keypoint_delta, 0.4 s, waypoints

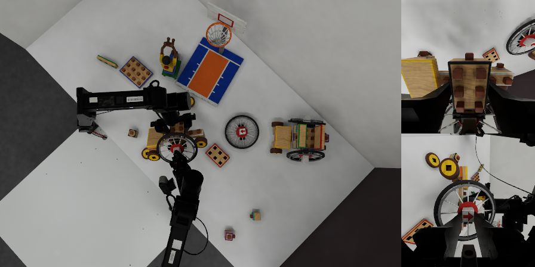R -83 995 29, -28 59 76, -20 -81 55, 24. L -86 1058 116, 21 85 -48, 98 -16 14, 63. Camera 1233, 0 99 11, 100 0 0

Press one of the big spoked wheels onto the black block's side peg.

R500502505499484511509524485 L500500500461507495541494506
